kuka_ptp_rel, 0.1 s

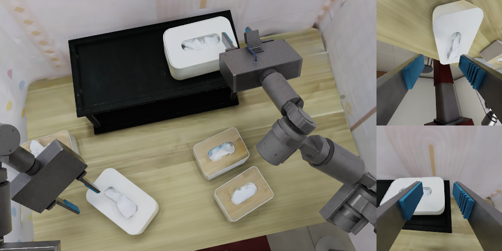R joints 141 -98 45 82 -9 -80 -132, 597 -178 329, 86 5 -50, 3 -100 -6, 48. L joints -127 -91 105 -78 -42 128 -63, 351 259 175, -40 -34 -85, 51 -85 10, 58. Camera 210 37 1063, 27 -7 -96, -25 -97 0

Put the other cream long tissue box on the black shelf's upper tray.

R: PTP_REL {A1 0.12, A2 -0.03, A3 0.02, A4 0.01, A5 0.02, A6 -0.11, A7 -0.03}
R: GRIP(46.9)
L: PTP_REL {A1 0.61, A2 -0.91, A3 -0.69, A4 3.54, A5 0.16, A6 -1.48, A7 -1.69}
L: GRIP(57.4)
